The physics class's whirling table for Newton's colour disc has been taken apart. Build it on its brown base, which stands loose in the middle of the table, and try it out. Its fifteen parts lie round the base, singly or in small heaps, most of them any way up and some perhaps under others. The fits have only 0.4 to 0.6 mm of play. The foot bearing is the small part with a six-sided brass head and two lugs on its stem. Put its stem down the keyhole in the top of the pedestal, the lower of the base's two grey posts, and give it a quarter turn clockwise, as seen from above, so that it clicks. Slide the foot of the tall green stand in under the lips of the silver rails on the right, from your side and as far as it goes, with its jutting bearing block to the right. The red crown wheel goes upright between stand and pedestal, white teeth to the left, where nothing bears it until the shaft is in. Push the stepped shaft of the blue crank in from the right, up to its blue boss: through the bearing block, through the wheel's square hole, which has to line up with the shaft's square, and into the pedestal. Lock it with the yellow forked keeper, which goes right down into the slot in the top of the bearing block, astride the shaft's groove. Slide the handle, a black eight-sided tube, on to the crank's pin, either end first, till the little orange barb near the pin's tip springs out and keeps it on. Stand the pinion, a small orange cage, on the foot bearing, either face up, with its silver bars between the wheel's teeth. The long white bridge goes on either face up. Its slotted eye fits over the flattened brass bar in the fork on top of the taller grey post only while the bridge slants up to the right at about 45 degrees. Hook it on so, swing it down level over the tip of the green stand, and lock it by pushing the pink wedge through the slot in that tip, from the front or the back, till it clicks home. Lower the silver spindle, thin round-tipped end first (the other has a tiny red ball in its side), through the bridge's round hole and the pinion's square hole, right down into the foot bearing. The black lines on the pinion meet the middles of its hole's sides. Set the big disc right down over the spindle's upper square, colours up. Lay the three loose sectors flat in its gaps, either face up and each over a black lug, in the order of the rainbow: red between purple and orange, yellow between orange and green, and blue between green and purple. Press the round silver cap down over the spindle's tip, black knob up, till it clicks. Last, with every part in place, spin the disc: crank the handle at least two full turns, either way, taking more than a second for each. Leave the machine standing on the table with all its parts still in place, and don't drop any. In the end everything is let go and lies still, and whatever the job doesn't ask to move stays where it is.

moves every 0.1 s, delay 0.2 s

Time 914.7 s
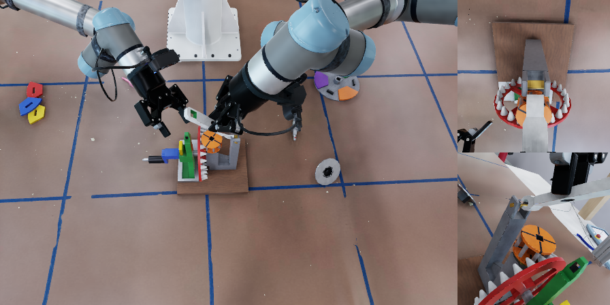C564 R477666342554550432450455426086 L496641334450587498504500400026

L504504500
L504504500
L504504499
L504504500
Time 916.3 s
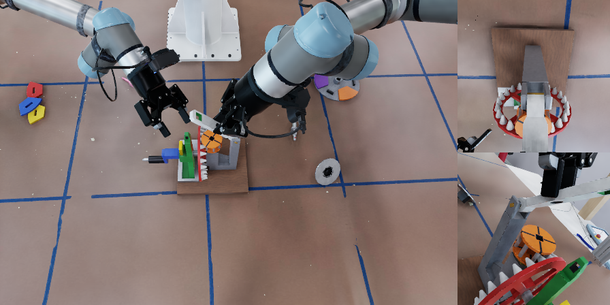C564 R477666342554550432450455426086 L499644334450587498503500400026

L503504500
L503503500
L502503500
L502502500
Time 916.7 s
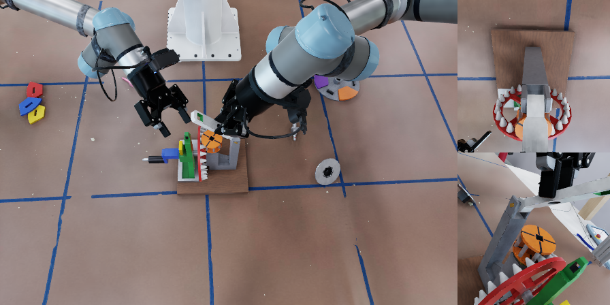C564 R477666342554550432450455426086 L499645334450587498504500400026

L502502500
hold
hold
hold
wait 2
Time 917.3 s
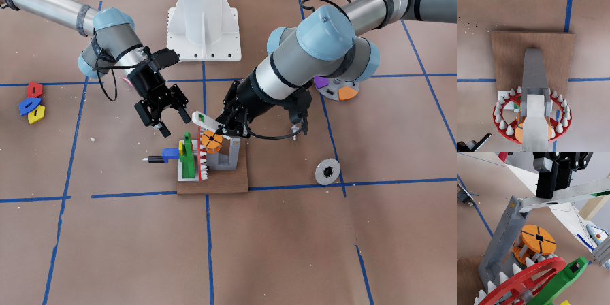C564 R477666342554550432450455426086 L500645334450587498503500400026

L498502500500500494490
L496504500501500488490
L494507500501500482490
L493508500501500479490
L493509500500500477490
L494509500500500476490
L496507500500500481490
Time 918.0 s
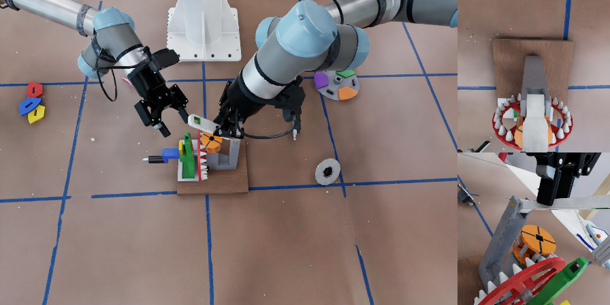C564 R477666342554550432450455426086 L498647334463593499503500400026

L496507500500500481490
L497507500500500482490
L497506500500500484490
L497506500500500484490
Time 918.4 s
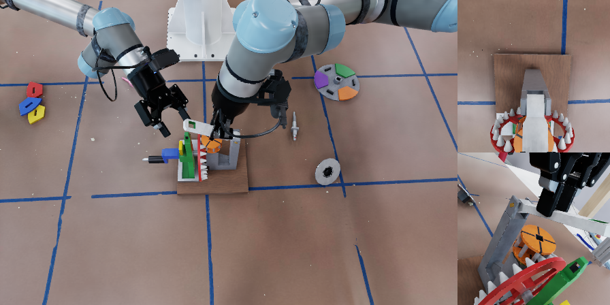C564 R477666342554550432450455426086 L497649334480598499503500400026

L498506500500500485490
L498505500501500486490
L498505500501500487490
L498505500501500487490
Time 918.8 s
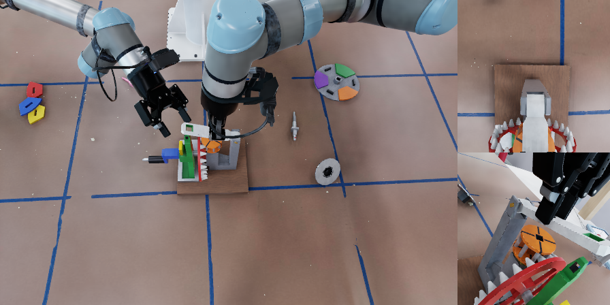C564 R477666342554550432450455426086 L496651334494600500503500400026

L499505500500500488490
L499504500500500489490
L499504500500500490490
L499503500500500491490
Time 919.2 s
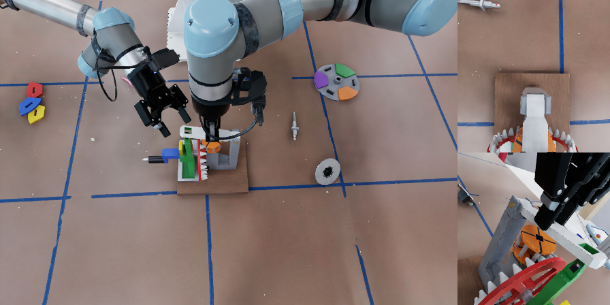C564 R477666342554550432450455426086 L496652334504600500503500400026

L499503500500500491490
L499503500500500492490
L500502500500500493490
L500502500500500494490
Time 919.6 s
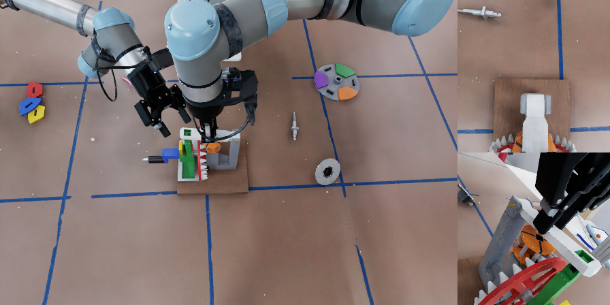C564 R477666342554550432450455426086 L496653334510600500503500400026

L500502500500500493490
L500502500500500495490
L500502500500500494490
L500502500500500494490
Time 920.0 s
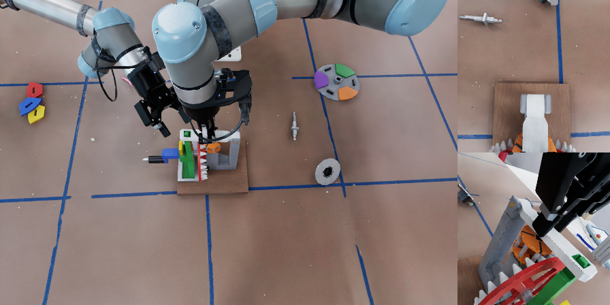C564 R477666342554550432450455426086 L496654334515599500503500400026

L500502500500500494490
L500502500500500494490
L500502500500500494490
L500502500500500494490
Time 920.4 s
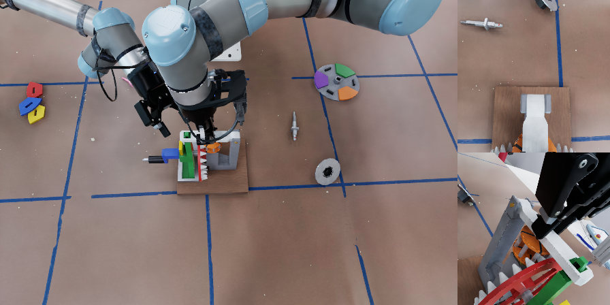C564 R477666342554550432450455426086 L496655334519598501503500400026

L500501500500500495490
L500500500500500496490
hold
hold
